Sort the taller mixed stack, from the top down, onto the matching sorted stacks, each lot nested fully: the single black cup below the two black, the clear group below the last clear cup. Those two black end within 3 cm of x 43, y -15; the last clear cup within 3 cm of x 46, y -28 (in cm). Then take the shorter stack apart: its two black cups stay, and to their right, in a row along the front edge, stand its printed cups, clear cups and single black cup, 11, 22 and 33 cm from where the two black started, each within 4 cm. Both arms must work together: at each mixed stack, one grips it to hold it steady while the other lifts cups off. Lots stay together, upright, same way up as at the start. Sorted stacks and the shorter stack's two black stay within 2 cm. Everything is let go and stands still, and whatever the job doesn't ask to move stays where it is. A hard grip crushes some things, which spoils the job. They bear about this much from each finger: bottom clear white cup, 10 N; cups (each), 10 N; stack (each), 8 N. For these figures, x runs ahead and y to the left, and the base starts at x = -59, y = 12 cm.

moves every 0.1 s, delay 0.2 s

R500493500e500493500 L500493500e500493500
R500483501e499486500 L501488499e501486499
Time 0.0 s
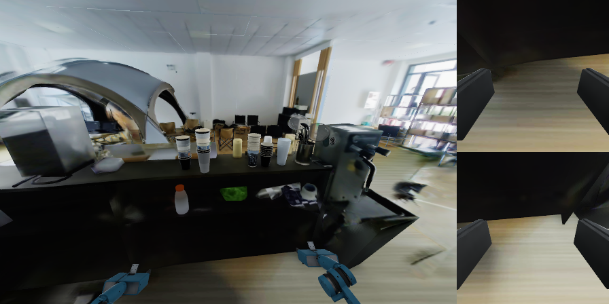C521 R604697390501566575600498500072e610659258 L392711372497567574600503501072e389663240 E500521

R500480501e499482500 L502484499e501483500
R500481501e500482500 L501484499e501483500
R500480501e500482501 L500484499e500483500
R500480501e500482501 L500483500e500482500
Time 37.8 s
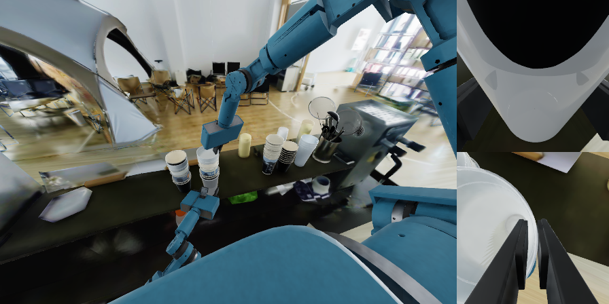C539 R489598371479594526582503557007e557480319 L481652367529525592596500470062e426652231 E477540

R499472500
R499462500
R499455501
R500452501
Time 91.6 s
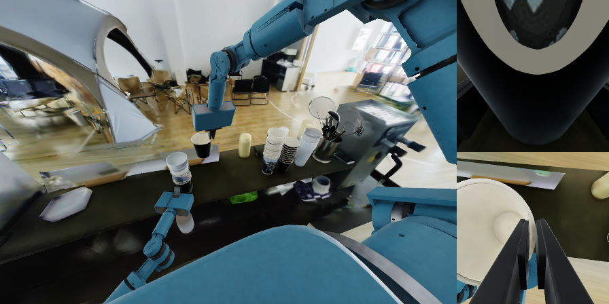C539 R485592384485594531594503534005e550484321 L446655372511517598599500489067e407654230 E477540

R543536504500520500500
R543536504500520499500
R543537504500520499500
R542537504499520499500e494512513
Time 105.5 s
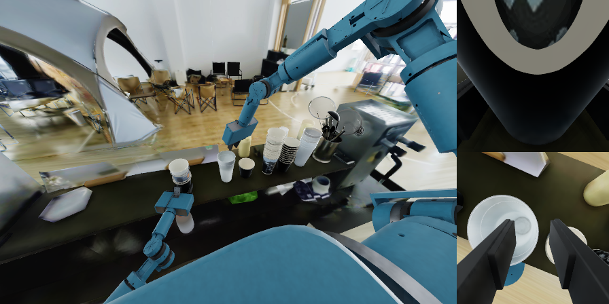C539 R504610393477594525578503562029e572492342 L446655372511517598599500489067e407654230 E477540

R442490494500490500500
R439489493500490500500
R439489493500490500500
R442492492500489500500
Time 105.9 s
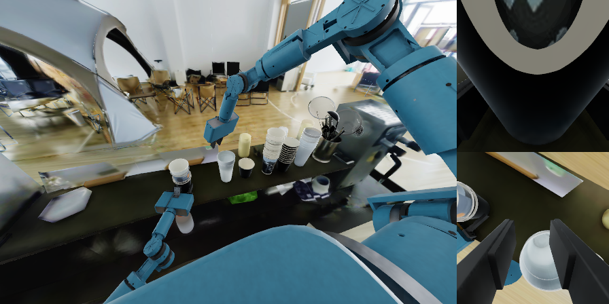C539 R483605391474594522570503572029e560496342 L446655372511517598599500489067e407654230 E477540

R448494492500490500500
R458505487500494500500
R470516483
R483515485
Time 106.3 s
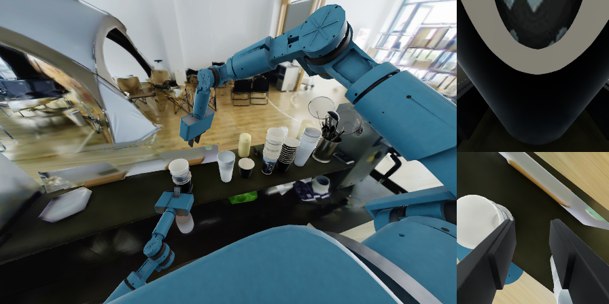C539 R460602387471594518558502581029e546504342 L446655372511517598599500489067e407654230 E477540

R491513488
R496507494
R499502498
hold
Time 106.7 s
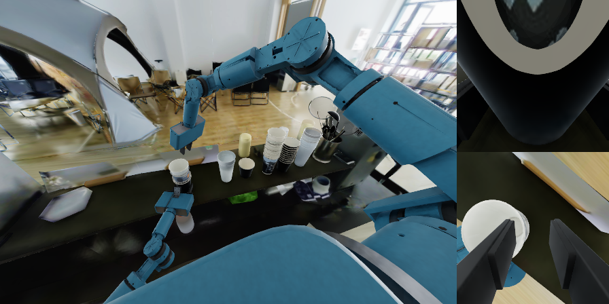C539 R452608381471594518557502582029e539507340 L446655372511517598599500489067e407654230 E477540

hold
R500508499
R499515498
R499521497
R498526496
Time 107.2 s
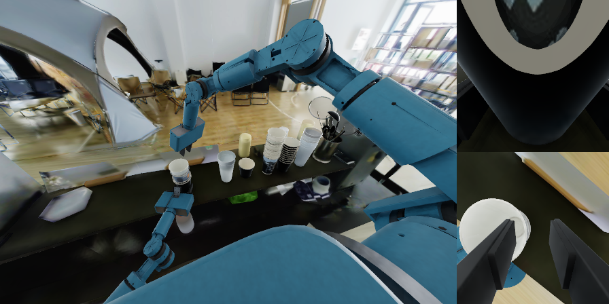C539 R452610381471594518558502582029e538508340 L446655372511517598599500489067e407654230 E477540

R498526495
R498523496
R498520496
R499517497
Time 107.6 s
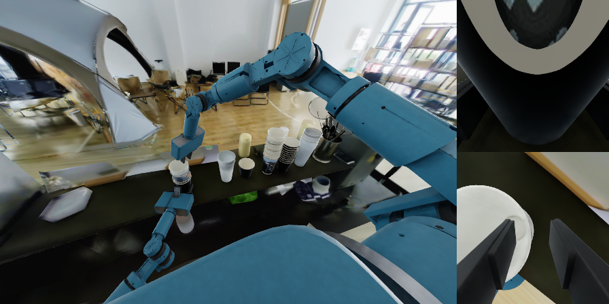C539 R451620379470594518558503582029e536513341 L446655372511517598599500489067e407654230 E477540

R500509498499501500478
R500502500499501500478
R500500501500500500489
hold
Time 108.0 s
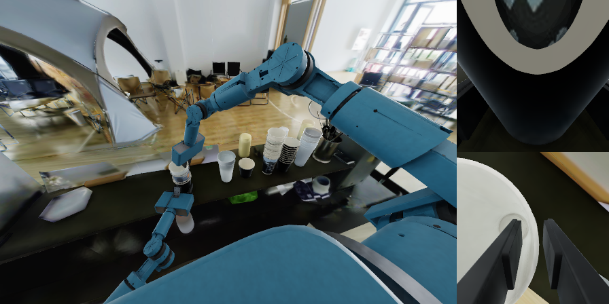C539 R451626378471594517558503581013e534516342 L446655372511517598599500489067e407654230 E477540

hold
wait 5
R499495500
R498490501
R498485501
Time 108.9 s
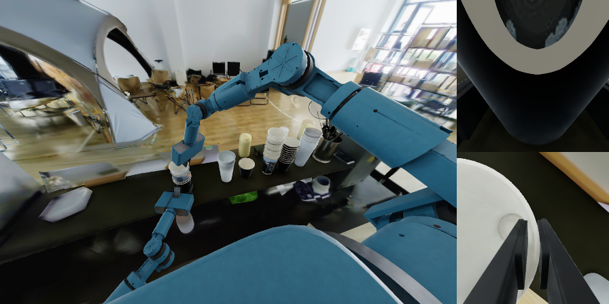C539 R451626378471594517558503581008e534516342 L446655372511517598599500489067e407654230 E477540

R499482501
R499471501
R499462500
R499458501
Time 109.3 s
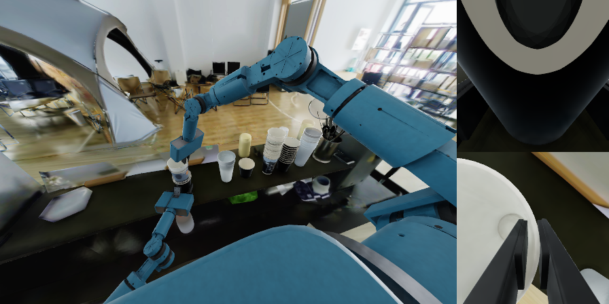C539 R450620378471594517558503581008e535513341 L446655372511517598599500489067e407654230 E477540

R499457501
R499467501
R499479500
R500489500
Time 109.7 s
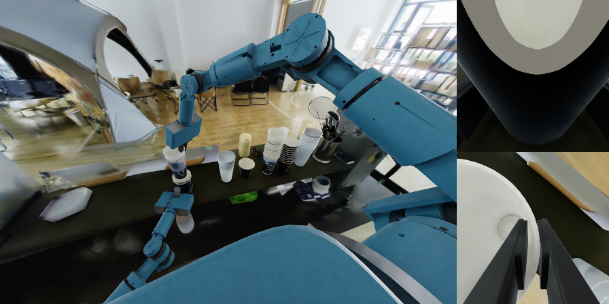C539 R450603379471594517558503581008e537506337 L446655372511517598599500489067e407654230 E477540

R500498500
hold
hold
R506499503500498500500
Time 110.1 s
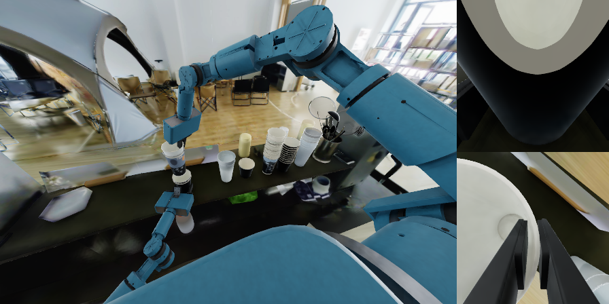C539 R450599379471594517558503581008e539504337 L446655372511517598599500489067e407654230 E477540

R512499505500497500500
R524499508500495500500
R533499511500492500500
R540504515500490500500
R544510516500490500500
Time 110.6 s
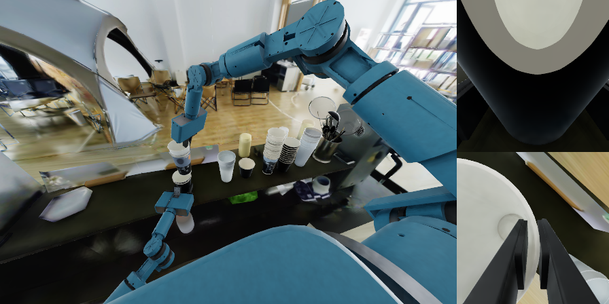C539 R458599381470594515552503585008e545502340 L446655372511517598599500489067e407654230 E477540

R535522513500492500500
R525532509500494501500
R515536504
R507534502
